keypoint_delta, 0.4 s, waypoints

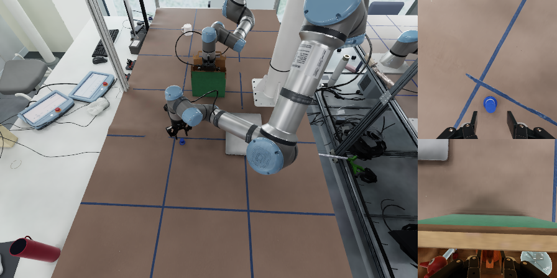R -5 914 1120, -1 100 -1, -100 -1 5, 32. L -156 946 694, 0 100 0, 91 0 42, 55. Camera 1013, 0 82 58, 100 1 0

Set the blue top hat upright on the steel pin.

R500419500497499502506500502 L501500500495500498504499501
